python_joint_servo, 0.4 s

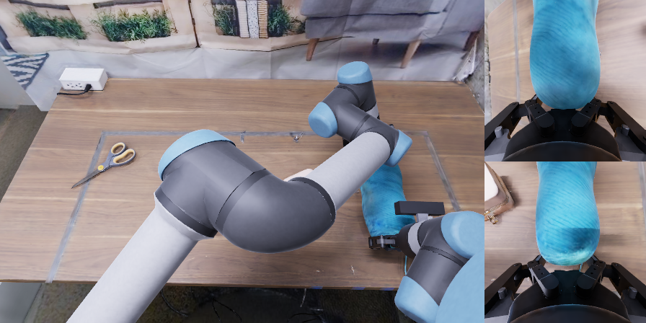R joints -217 -86 151 -169 -80 -34, 389 -318 35, 30 -1 -95, -3 -100 0, 85. L joints -223 -28 47 -117 -116 139, 653 -333 34, -22 -40 -89, 2 91 -42, 85. Camera 91 47 795, 58 0 -81, 1 -100 0
right.servo_j([-3.783, -1.509, 2.635, -2.950, -1.394, -0.587])
right.gripper.move(0.085)
left.servo_j([-3.896, -0.482, 0.818, -2.042, -2.030, 2.422])
left.gripper.move(0.085)

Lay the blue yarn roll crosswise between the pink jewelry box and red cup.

right.servo_j([-3.778, -1.577, 2.608, -2.860, -1.394, -0.583])
left.servo_j([-3.900, -0.516, 0.829, -2.018, -2.030, 2.418])
